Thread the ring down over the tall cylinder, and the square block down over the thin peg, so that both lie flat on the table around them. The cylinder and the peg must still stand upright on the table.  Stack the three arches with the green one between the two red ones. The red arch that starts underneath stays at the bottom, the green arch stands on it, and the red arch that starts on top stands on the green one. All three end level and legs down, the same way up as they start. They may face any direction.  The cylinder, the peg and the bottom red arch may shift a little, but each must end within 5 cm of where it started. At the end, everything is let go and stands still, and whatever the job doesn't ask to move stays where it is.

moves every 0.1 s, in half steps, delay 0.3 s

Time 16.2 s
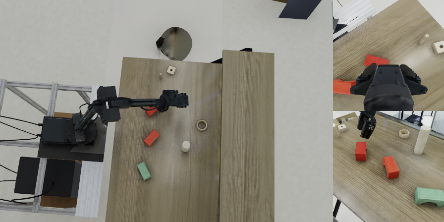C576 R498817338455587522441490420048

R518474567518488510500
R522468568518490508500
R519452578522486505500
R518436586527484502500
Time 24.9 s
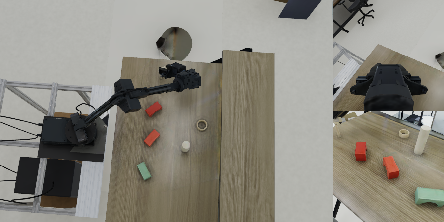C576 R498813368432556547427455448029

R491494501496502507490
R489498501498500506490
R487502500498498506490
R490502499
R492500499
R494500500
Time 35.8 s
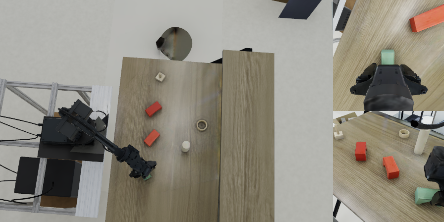C576 R482821273501600500411501454048

R498516499
R500518500
R497518501
R499516502
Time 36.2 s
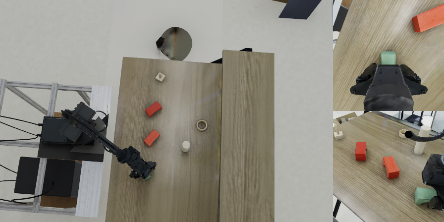C576 R482825273500600500411501454048

R500510500500498500472
R500504500500498500472
R500500500500500500483
R499500502500500500491
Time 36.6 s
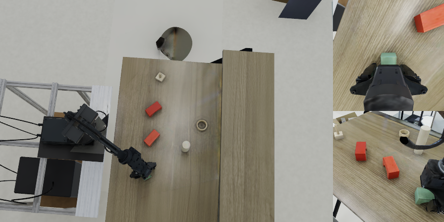C576 R481828273500600500411500454043

R499500502500500500491
R500502500500500500491
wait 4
R501476496
R504450493496500499490
R507430504496506499490
R512416514495508496490
R507434536496518499490
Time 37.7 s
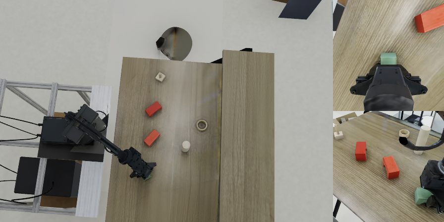C576 R481827273500600501411500454030

R504454554498526499490
R506476561498530499490
R508488559497532497490
R508494559498532499490
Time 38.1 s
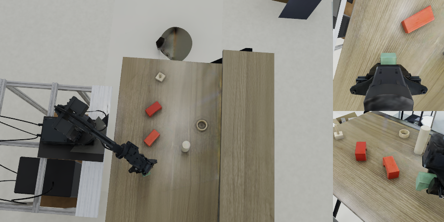C576 R482815277501600500406501467030

R508492559498532499490
R507494561498530499490
R507494561498530499490
R510496560498532499490
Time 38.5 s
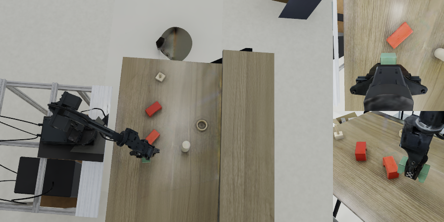C576 R483814288500600501400500494030

R512496559498530499490
R512496559498530499490
R512496561498532499490
R511492563499532497490
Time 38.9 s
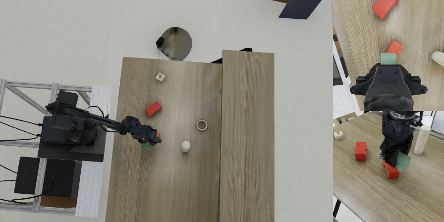C576 R485814300500600501402499521030

R511490563497530497490
R513488563497530497490
R513488565497532495490
R511490564499532496490
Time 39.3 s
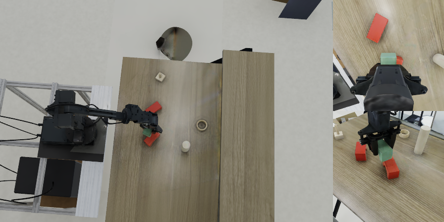C576 R487814312501600501411501546030

R507490561499526496490
R507492542499516497490
R498502533499514502490
R493508527501518504490
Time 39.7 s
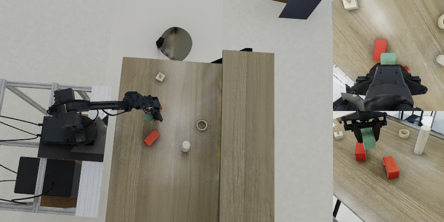C576 R489812324505600500427503568030

R492508525500514506490
R498510514501506504490
R501514504
R501514503
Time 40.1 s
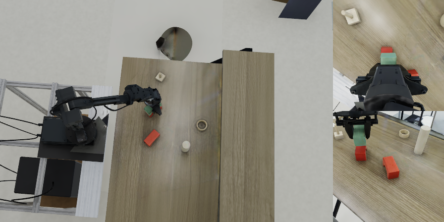C576 R489813330503600500437502577030

R502514501499500502490
R502514501
R502514501501500503490
R502512501
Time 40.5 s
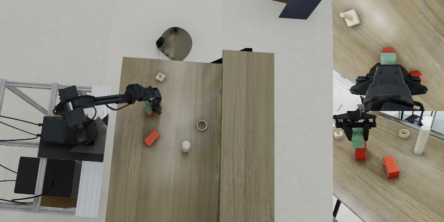C576 R489815331502600501438501578030

R500506500
hold
hold
hold
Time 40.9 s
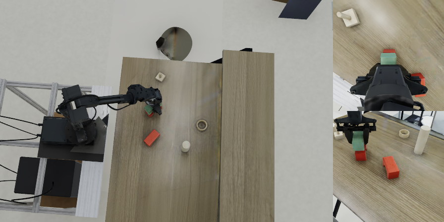C576 R489818332501600501438500578030

R502504501
R503508499
R501512498
R501512498
R501506498499500502515
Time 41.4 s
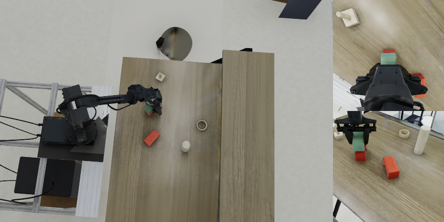C576 R489818332501600501438500578030

R500502500499500502515
R500500500500500500512
hold
hold
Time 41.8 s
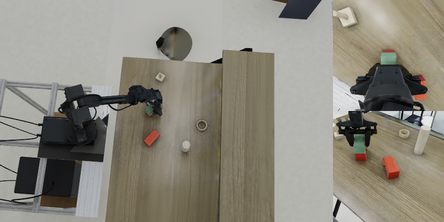C576 R489820331501600501438500578037

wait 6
R503476499499500497500
R507452498497498495500
R506440477493494502505
R502436454489492509505
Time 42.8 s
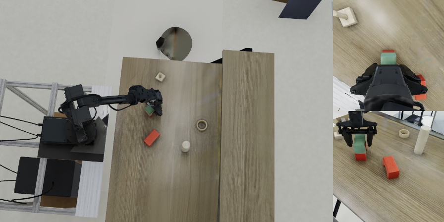C576 R489820331500600501438499578044

R500460435485490514500
R499486426482486517500
R499496451488492511500
R499496451488490511500
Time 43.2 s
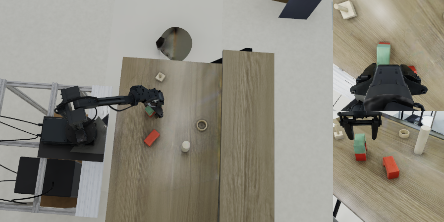C576 R489812326494600495434500575048

R496496440484484516500
R496498448487490515500
R496510461491498510500
R497518465489500507500
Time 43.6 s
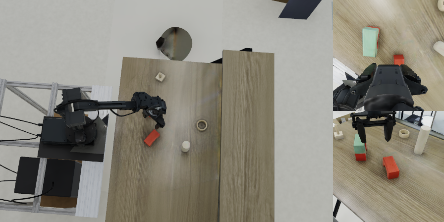C576 R489810314488598485427501568048

R496522467489502507500
R492520472491502508500
R497520482494500504500
R501518492
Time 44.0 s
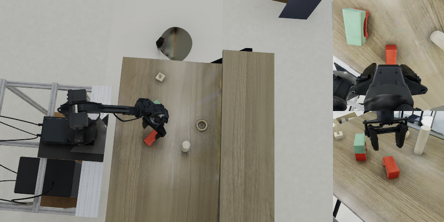C576 R488812306481596478425500567048

R499518496
R499516496
R499516496
R500516494
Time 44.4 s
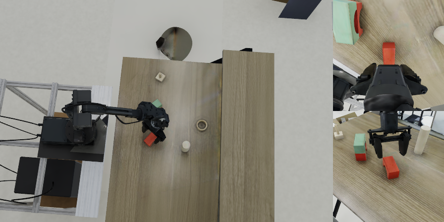C576 R488816304478595476426500567048

R499512496
R499506497
hold
hold
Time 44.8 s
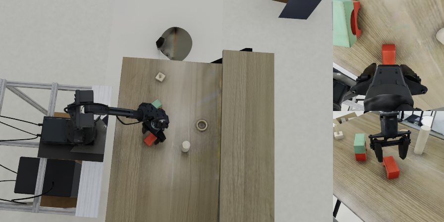C576 R488819303478594476425500566048

hold
hold
hold
hold
hold
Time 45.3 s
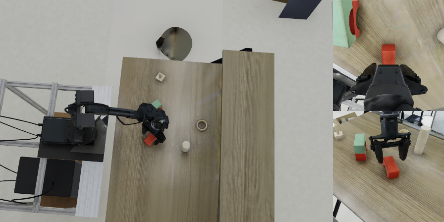C576 R487819303478594475425500566048

R500512500
R500522500
R498526499
R498518499
R500514500
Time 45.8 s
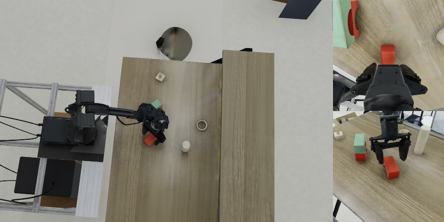C576 R488820303479594475425500566048

R498514499
R498516499
R498516499
R497514501
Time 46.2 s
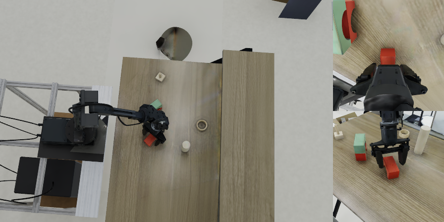C576 R488824303479594475425500566048

R498508499499500502471
R500504500499500502471
R502500501500500500483
R500500500500500500492
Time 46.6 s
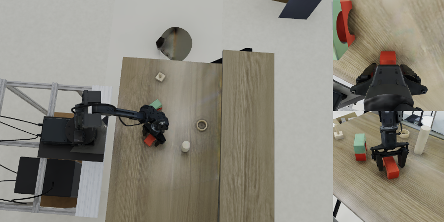C576 R488827303478594475425500566043

R500500500500500500492
R500500500500500500491
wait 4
R503476503
R508454507503498497490
R507432517503502497490
R507420525502504494490
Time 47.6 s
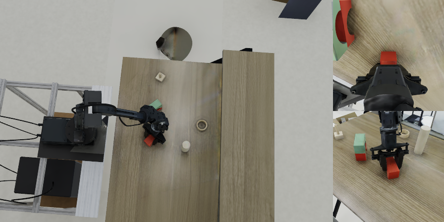C576 R487827303478594475425500566029

R509426551502506494490
R508438578505504497490
R508456587508500496490
R507470582508498496490
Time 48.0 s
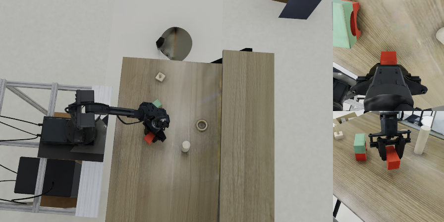C576 R488816305477594475427500568029

R504474577508498496490
R500476578509500499490
R496480572508502501490
R494482563
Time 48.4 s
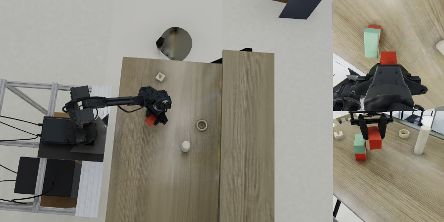C576 R490809320479596479428499569029

R495486547504500501490
R492500512496506505490
R487508487489514509490
R485510481488514511490
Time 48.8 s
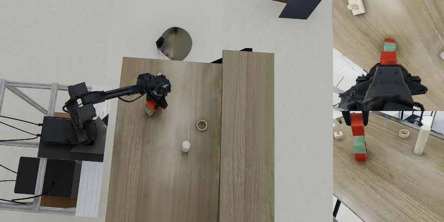C576 R490805333481597484429498570029

R488508486491510510490
R495508490494506506490
R501510492497504503490
R500514494497504501490
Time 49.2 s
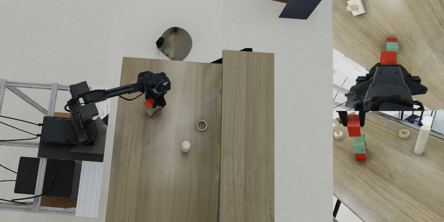C576 R488806333477595481434498575029

R502514494498506499490
R504514495498506499490
R503510497
R501504496
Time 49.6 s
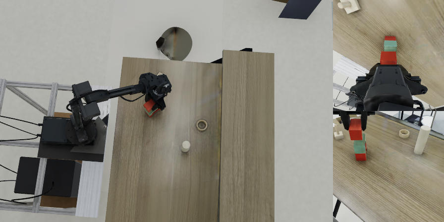C576 R488808331474594480436499577029

hold
hold
hold
hold
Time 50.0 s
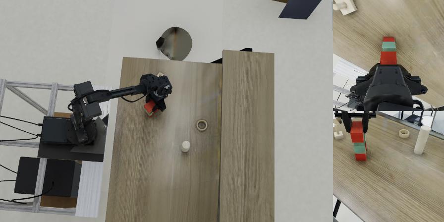C576 R488810331473594480438499578029

R498508499
R498512499
R496512499
R498506499497500501516
R500502500497500501516
R500500500500500500511
hold
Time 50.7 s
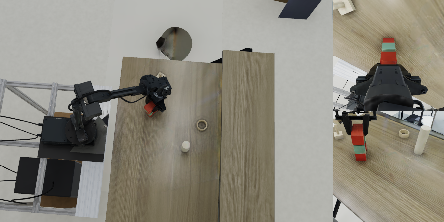C576 R488811330474594479438500578031

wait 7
R502470501501498498500
R506442502503496497500
R515426501502506488507
R523416499501514477507
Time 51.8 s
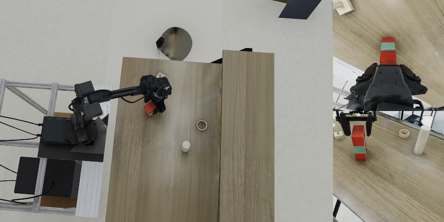C576 R488811330473594479438500578044

R528446492499522472500
R530478485499526472500
R532496485499528472500
R536500486498526468500
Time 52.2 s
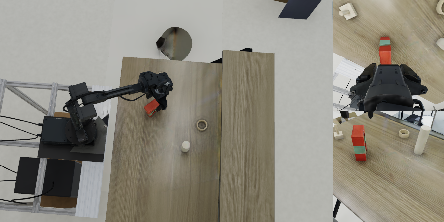C576 R491800330481596481443505582050

R538508487498526468500
R536516486497526472500
R536514486497526472500
R536510486497526470500
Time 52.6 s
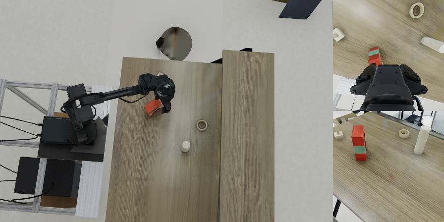C576 R499799328497598481462516591050

R534510486499524470500
R533508488499524470500
R534508492497524470500
R535508497497522470500
